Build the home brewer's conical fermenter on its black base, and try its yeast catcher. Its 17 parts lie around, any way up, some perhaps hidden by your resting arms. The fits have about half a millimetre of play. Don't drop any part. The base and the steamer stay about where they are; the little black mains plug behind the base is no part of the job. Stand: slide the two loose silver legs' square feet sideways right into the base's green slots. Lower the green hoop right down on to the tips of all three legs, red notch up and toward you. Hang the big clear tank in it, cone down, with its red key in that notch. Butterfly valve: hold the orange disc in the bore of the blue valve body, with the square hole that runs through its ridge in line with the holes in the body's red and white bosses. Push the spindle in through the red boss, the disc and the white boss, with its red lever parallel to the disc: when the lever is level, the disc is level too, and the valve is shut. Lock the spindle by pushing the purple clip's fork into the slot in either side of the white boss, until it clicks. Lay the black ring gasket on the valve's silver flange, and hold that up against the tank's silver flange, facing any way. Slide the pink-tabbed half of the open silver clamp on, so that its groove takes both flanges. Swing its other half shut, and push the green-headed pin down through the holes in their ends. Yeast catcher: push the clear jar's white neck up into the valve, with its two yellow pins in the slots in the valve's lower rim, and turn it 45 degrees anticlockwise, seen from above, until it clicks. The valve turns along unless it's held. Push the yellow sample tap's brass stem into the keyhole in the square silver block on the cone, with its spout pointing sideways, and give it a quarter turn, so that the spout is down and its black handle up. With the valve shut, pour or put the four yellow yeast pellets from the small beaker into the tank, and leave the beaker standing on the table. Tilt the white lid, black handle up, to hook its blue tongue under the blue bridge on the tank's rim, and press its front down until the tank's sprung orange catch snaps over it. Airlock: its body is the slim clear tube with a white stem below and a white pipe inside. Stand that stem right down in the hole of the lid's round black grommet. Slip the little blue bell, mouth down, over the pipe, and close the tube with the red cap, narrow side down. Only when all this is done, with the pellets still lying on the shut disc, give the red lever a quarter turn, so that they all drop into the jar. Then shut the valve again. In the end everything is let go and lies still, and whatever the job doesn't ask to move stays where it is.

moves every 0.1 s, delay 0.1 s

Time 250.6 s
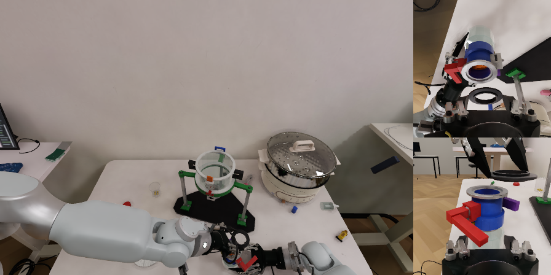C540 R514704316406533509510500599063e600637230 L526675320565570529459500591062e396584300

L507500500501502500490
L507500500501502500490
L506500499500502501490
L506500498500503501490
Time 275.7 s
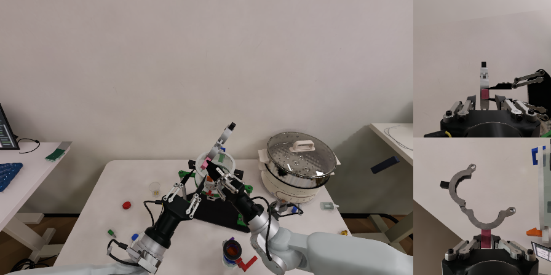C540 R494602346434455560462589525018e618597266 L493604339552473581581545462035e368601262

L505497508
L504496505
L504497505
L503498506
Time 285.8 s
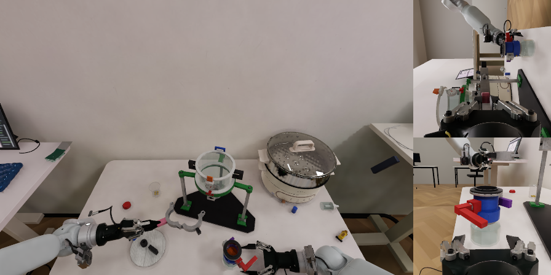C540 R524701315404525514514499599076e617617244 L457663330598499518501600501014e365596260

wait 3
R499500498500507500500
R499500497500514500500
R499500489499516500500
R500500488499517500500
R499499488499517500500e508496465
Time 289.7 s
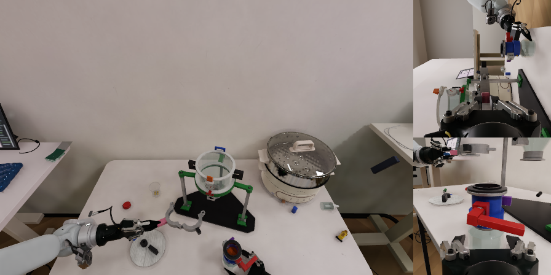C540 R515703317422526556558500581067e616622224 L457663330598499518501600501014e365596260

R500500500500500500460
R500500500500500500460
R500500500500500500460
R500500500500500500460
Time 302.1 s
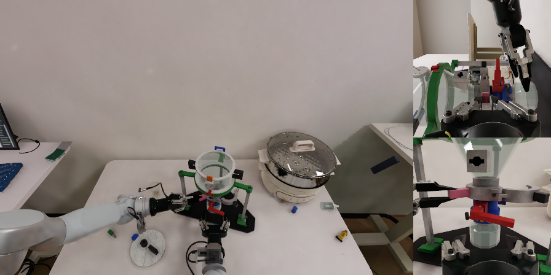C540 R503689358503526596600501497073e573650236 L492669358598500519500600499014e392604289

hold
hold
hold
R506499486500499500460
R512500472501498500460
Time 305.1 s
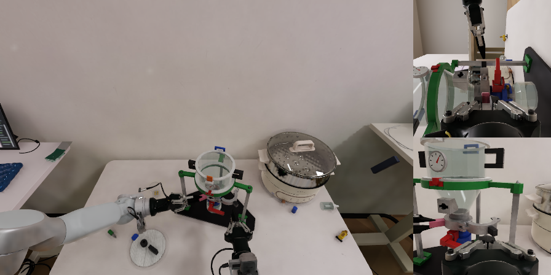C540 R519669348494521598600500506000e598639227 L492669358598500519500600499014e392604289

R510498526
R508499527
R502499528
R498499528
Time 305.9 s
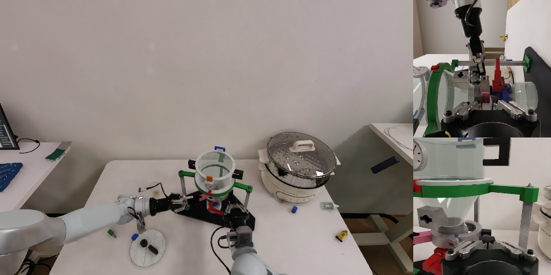C540 R519669366494521598600499506000e593641236 L492669358598500519500600499014e392604289

R493499509
R493500507
R496500504
R496500503
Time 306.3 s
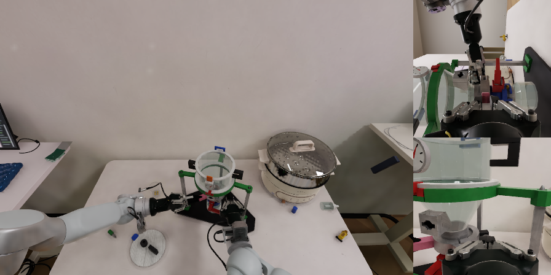C540 R516669369495521598600500505000e590643239 L492669358598500519500600499014e392604289

R495500504
R493500504
R493500504
R496499503
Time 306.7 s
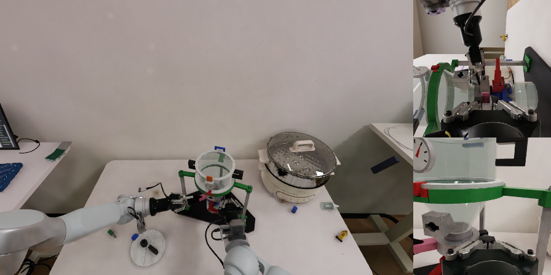C540 R515669370495521598600500505000e588643240 L492669358598500519500600499014e392604289

R497500501
R498500501
R498500501
R498500501
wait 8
R500499493
R503498485
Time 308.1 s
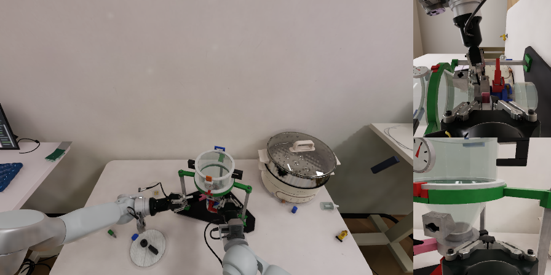C540 R515669370495521598600499505000e589643239 L492669358598500519500600499014e392604289

R504496472
R504497464 L498500501
R502497465 L498500501
R505499465499496500500 L498500501
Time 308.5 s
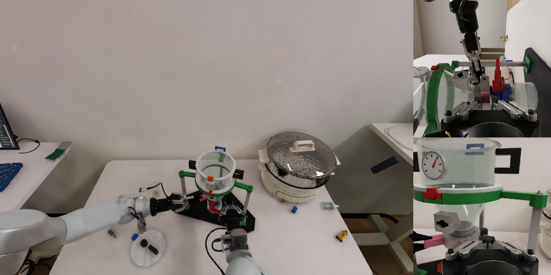C540 R516666359495520598600499505000e594641233 L492669358598500519500600499014e392604289

R510500463499493500500
R511502471499495499500
R516507474498490499500
R520508473498484500500
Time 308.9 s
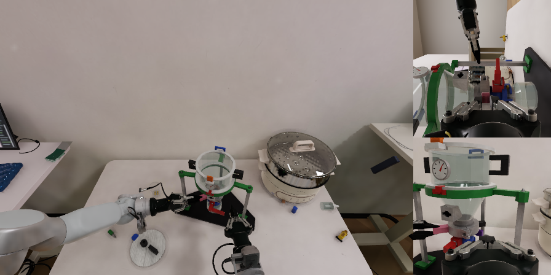C540 R517666348484521596599502516000e604634226 L492669358598500519500600499014e392604289

R525509481499489497500e537465485
R525509481499489496500e533463487
R522509475498485499500
R524509481498489498500
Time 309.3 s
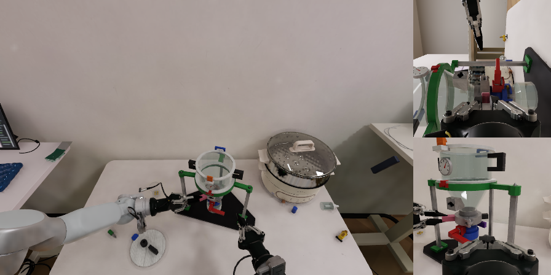C540 R524668339464522591593502536000e617620222 L492669358598500519500600499014e392604289

R523509483499490497500
R519508481499488498500
R524511481499489497500
R517508489499494498500
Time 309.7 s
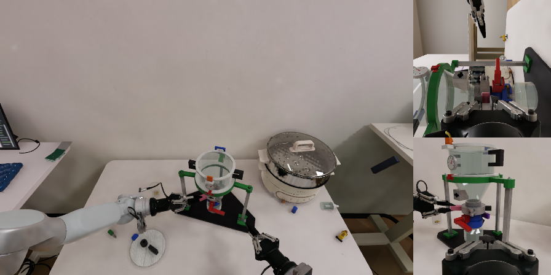C540 R531670332451523584586500550000e626606221 L492669358598500519500600499014e392604289

R513507491499495498500
R509504490499494499500
R512506490499494499500
R510506491499495499500
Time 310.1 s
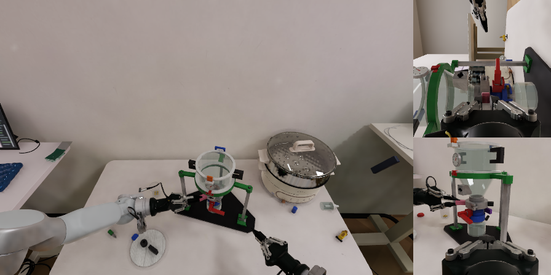C540 R534671329445524580582500557000e629599221 L492669358598500519500600499014e392604289

R509506492499496499500
R508504493499497499500
R508505493499497499500
R507504493499496499500
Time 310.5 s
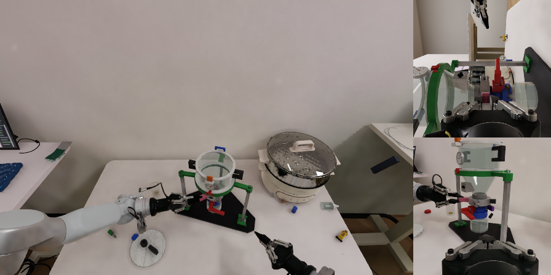C540 R537672327441525577579500561000e630596221 L492669358598500519500600499014e392604289

R506504494
R504503497
R502502498
R501502498
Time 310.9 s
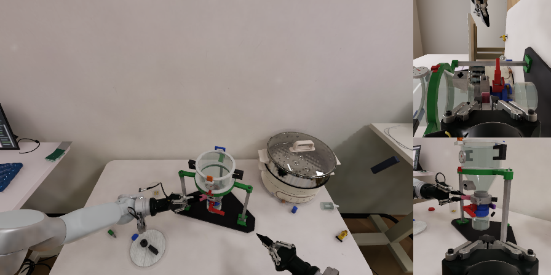C540 R538673326439526575578500563000e631594222 L492669358598500519500600499014e392604289

R501502498
R501502498
R501501498
hold
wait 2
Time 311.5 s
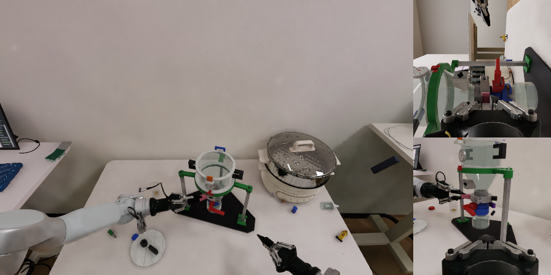C540 R538674325439526575578500563000e631594221 L492669358598500519500600499014e390604287

L502500497500492500490
L504500494500484500490
L507500489499481499490
L509500487499482499490
L510500487499482500490
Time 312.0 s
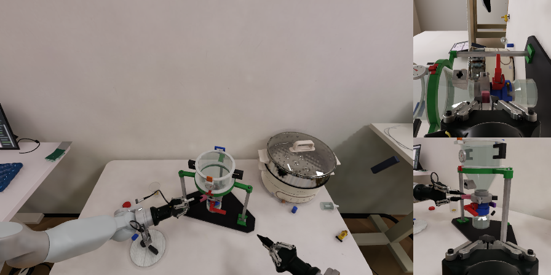C540 R538673325439526575578500563000e631594221 L493669357590500544500600500014e383604281

L511499487499482500490
L512499488499482499490
L512500489499483499490
L513500490499483500490
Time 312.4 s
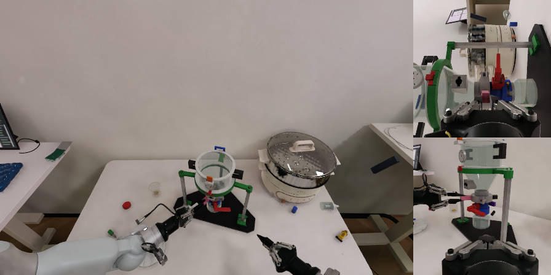C540 R538673325439526575578500563000e631594221 L495669354574500567500600500014e380609274

L514500490499482500490e510527485
L510500493499490499490e507520488
L509500494499491499490
L508500496500489500490
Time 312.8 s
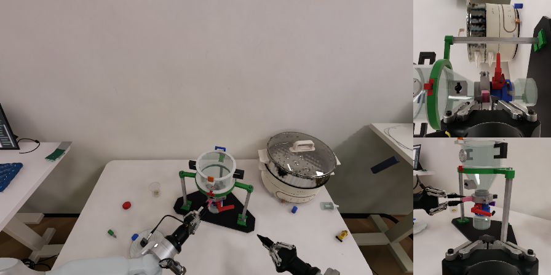C540 R538673325439526575578500563000e631594221 L497669353559500581500600500014e384617270

L512499494499489499490
L510500496500489500490
L511500496500489500490e519538466
L511500496500489500490e526555433
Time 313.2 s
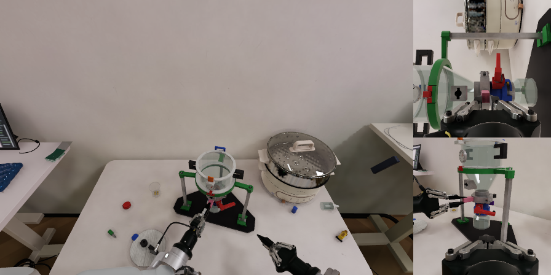C540 R538673325439526575578500563000e631594221 L501669352545500589498600500014e389626264

L506499497499493498490
L502500498499497497490
hold
L503499499
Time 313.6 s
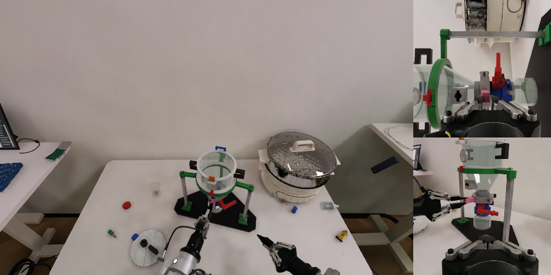C540 R538673325439526575578500563000e631594221 L502669351539500592501600500014e394636251

L503499498
L503499498
L503499499
L503499499
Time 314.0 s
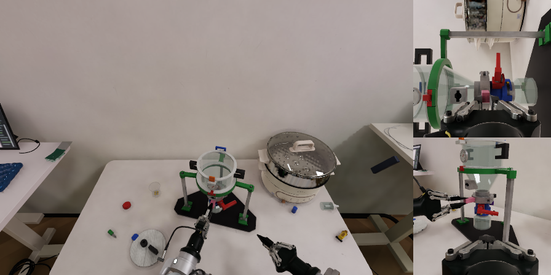C540 R538673325439526575578500563000e631594221 L502669351539500592500600500014e394636251

L502499499
L502499499
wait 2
L501500499500500500514
L501500499500500500510
L500500500500500500508
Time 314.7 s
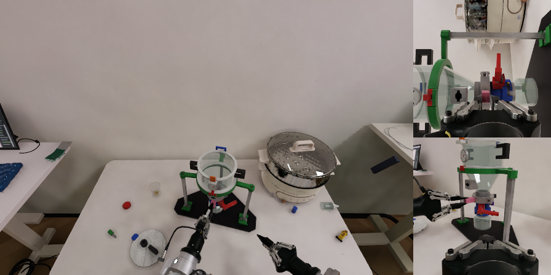C540 R538673325439526575578500563000e631594221 L503668351539500592501600500022e394636251

L498503501
L497503501
L498503500
L498502500
L499502500
L499502500
hold
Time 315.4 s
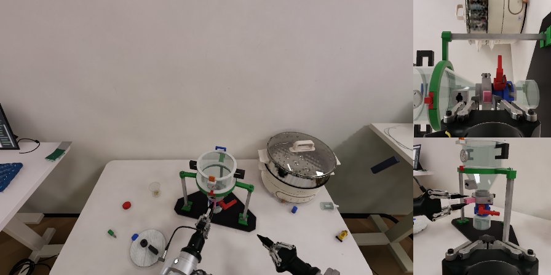C540 R538673325439526575578500563000e631594221 L502668351539500592501600500023e394636251

hold
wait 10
L493500487499500501513
L486501474499500501513
L487501472498500501509
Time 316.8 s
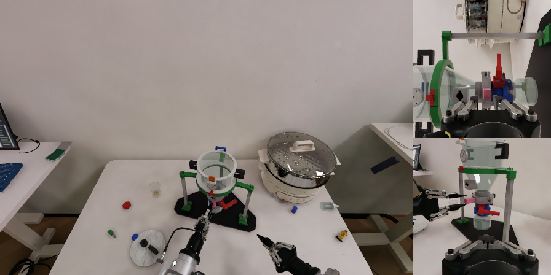C540 R538673325439526575578500563000e631594221 L499669347539501592499600499033e391635248

L479503482495500503500e481493473
L469505492491500505500
L469505496492500505500
L473502497492501505500e479483484
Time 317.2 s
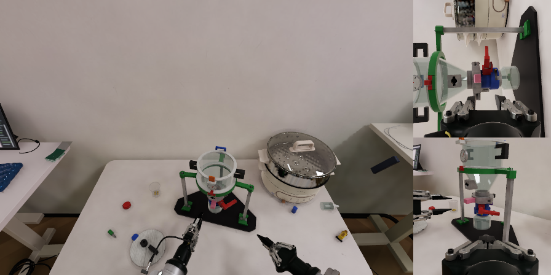C540 R538673325439526575578500563000e631594221 L489672341538513591493599489035e382630240

L470504499490501507500e478482482
L465504500490499507500
L467502500491500507500
L467504500490501507500
